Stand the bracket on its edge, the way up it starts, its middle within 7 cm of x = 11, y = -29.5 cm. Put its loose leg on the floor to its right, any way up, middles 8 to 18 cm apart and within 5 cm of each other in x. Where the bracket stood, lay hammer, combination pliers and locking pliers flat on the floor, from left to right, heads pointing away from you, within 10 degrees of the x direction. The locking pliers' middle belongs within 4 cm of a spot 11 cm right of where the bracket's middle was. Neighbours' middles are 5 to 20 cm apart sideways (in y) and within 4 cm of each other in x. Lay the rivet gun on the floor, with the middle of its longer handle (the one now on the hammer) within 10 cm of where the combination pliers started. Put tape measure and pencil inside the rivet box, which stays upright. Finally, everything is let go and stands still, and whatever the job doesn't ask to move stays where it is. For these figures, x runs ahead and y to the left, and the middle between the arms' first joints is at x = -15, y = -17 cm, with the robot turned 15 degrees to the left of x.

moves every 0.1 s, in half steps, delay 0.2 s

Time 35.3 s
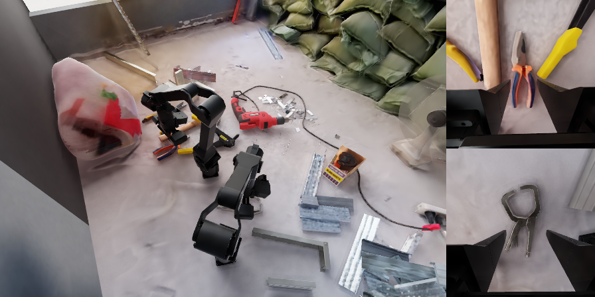C552 R518698339501600499496499400070 L445697411501600499563499423047

R499532502 L500532500
R499524502 L500526500
R500500500 L500500500
R500500500 L500500500
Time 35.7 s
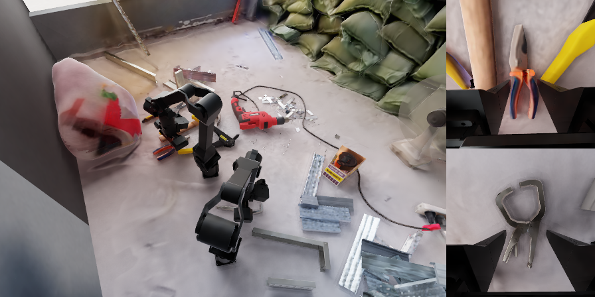C552 R518703339500600499495499400070 L446702410502600498564497423047

hold
R499504502 L501504498
hold
hold
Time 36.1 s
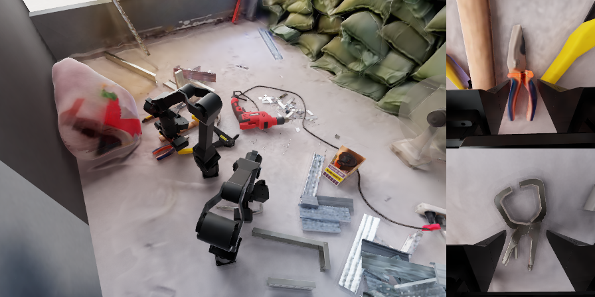C552 R518703339500600499495499400070 L445702411501600499564499423047

L499504502
L501508503
R498506499 L499512502
R497510501 L499512502
R498510499500498500460 L500506500500502500460
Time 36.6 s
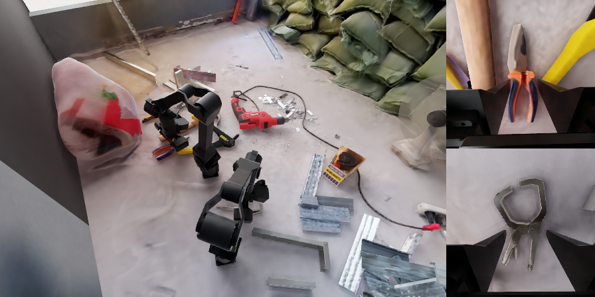C552 R518704339500600499495499400070 L445704411501600499564499423047

R500502500500500500460 L502502501500502500460
R500500500500500500460 L500502500500502500462
R500500500500500500462 L500500500500500500463
R500500500500500500463 L501500498498500499463
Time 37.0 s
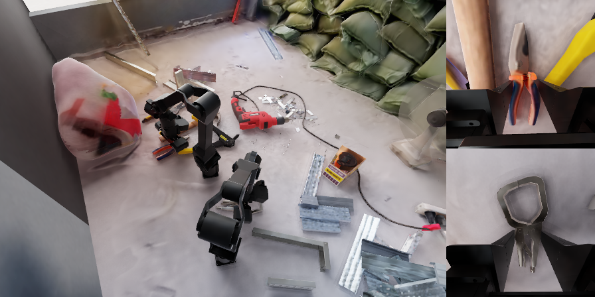C552 R518704340500600499495499400038 L445704411501600499563499423038

R501500498500500500463
R500486500 L500490500
R500472500 L500480500
R500444500 L499452502
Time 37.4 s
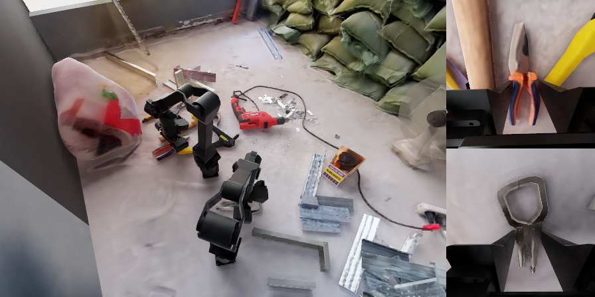C552 R518703340500600499495499400038 L445704411501600499563498422038

R500422500 L497432501
R501432503 L497422501
R500454500 L501424498
R499480502 L500444500
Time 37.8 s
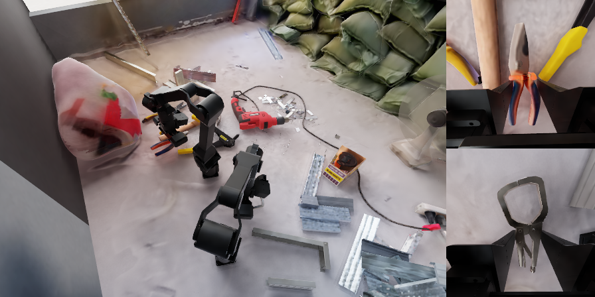C552 R517692339500600498495498400038 L445693411502600498563497422038

R501492503 L500464500
L499484502
L497492501
hold
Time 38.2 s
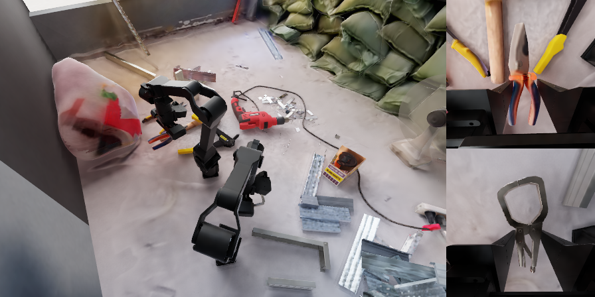C552 R518689339500600499495499400038 L445685412502600498563498422038

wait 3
R509500504
R520500508
R548498521500504500490
R569498527500508500490
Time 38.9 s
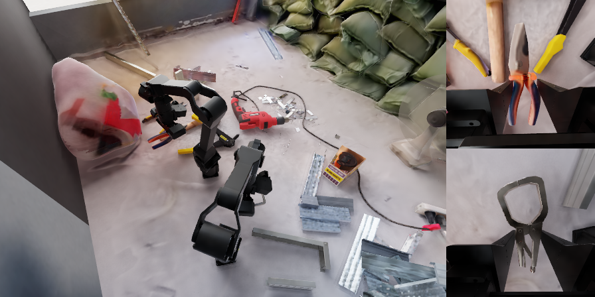C552 R521689341500600499494499400038 L445684412501600498563498422038

R595498537501512498490
R610498543501514498490
R611506546503514499490
R604514543503514499490
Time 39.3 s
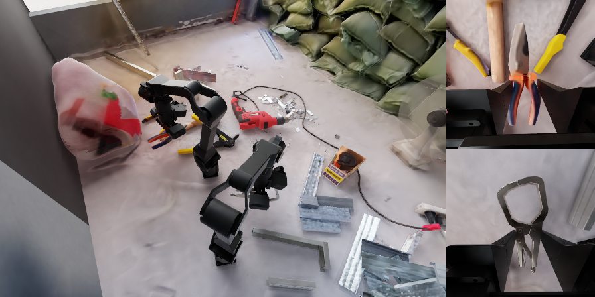C552 R537689347500600499487499401038 L445684412501600498563498422038

R572538530500508500490 L507500509
R548558521 L514498520502502501490
R520558510 L534494545503504499490
R507544503 L548490568503506499490
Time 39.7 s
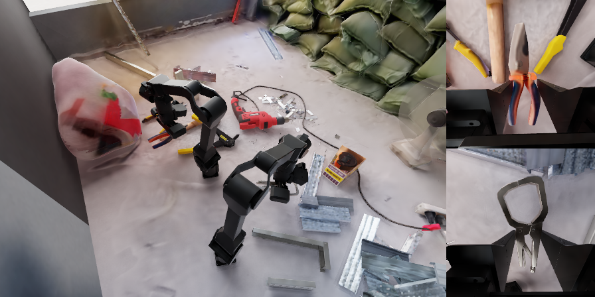C552 R552696354500600499481499402038 L447684413501600498562498422038

R500532500 L572490586501508498490
R500524500 L586490592501512498490
R501512503501500498516 L603492581500516500490
R499504502500500500516 L611494567500520500490
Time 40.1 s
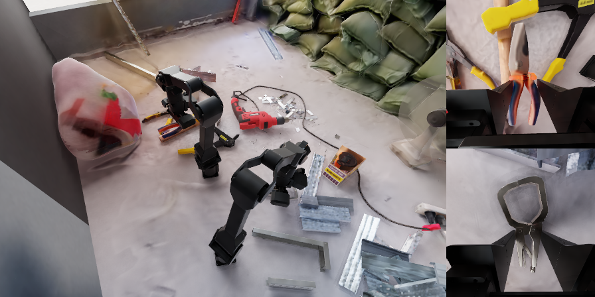C552 R553703354500600499481499402038 L459683429501600499557498418038

R500500500500500500515 L623496544501520498490
L628498529501520498490
R499490497 L632500509501520498490
R498480499 L631500493501520498490
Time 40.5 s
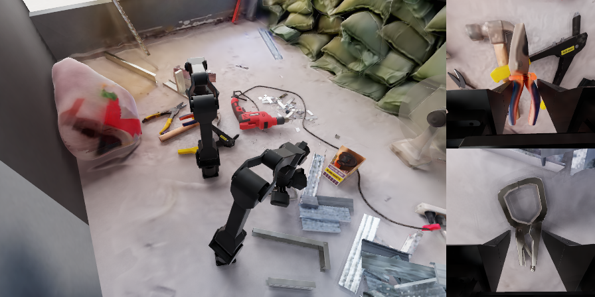C552 R553704354500600499481500402051 L483682439500600499545499411038

R498450499 L629500473500522500490
R498428499 L626500463500522500490
R501408486 L623500449500522500490
R503400471 L617500436499522497490
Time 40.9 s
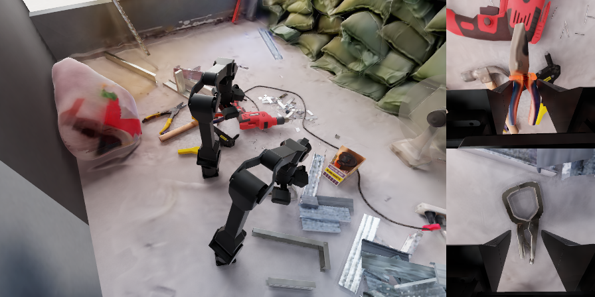C552 R553693354500600500481500402052 L512682434500600499529499404038

R508416436 L608500422499522497490
R510440407 L601500413498520499490
R514466387 L587500403500520500490
R515474386 L579502396500520500490
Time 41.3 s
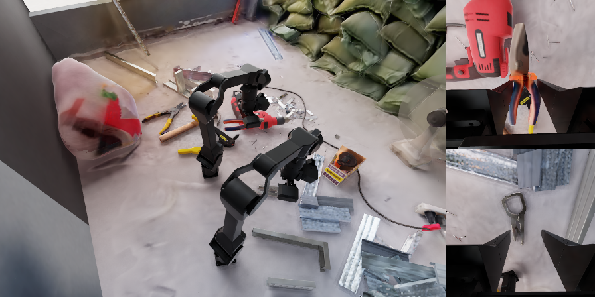C552 R556677340500600500480500402052 L533682419500600499514499401038

R513482400 L572504388498518499490
R510484414 L567506384498516499490
R507488443498500499500 L559508388498512499490
R504492463 L554508395498510499490
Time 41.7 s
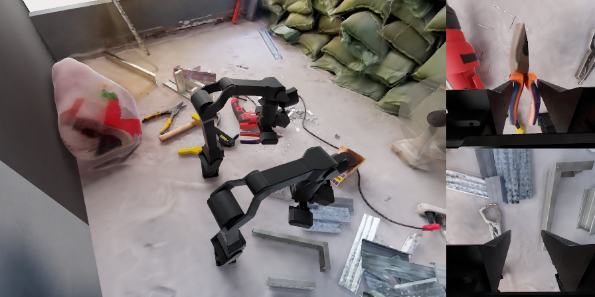C552 R558674323500600500481500402052 L546683400499600500502500400038

R500498485 L541522417500508500490
R500498494 L532534435500506500490
L519564462
L511586478
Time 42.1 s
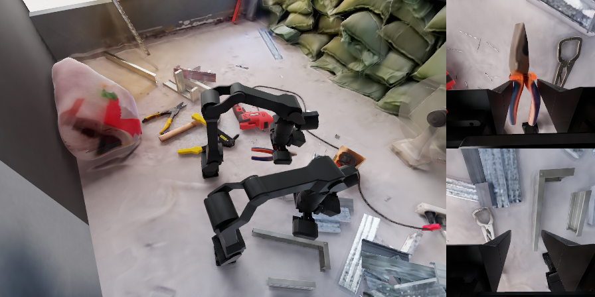C552 R559673318500600500480500402052 L555687382500600500496500400038

L505576493
L501554498
L502536501
L498528499
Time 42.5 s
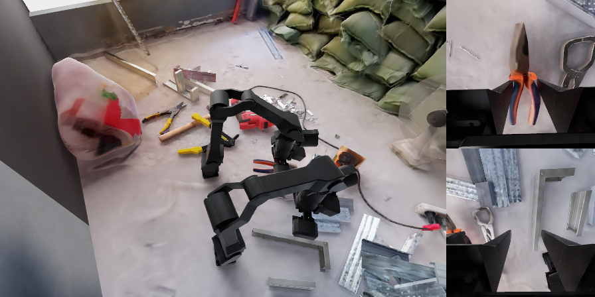C552 R558673318500600500480500402052 L556702380500600500496500400038

L501512498500500500516
L498504499500500500516
L498500499500500500515
hold
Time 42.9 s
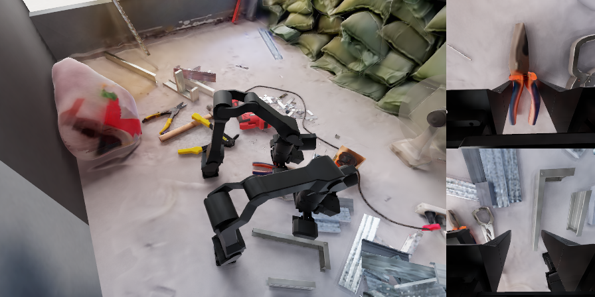C552 R558673318500600500480500402052 L556704380500600500496500400053

hold
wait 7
L502488501
L502476501
L500446500
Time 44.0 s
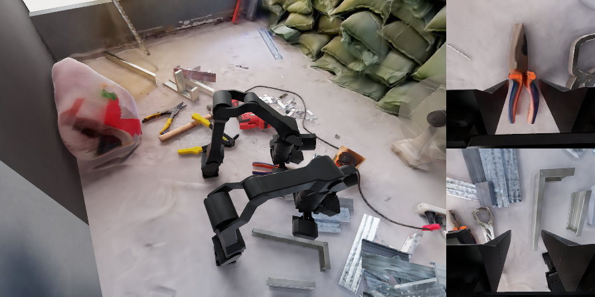C552 R558672318500600500480500402052 L556703380500600500496500400053

L498422499
L496402505
L490396513
L482428534500506500500
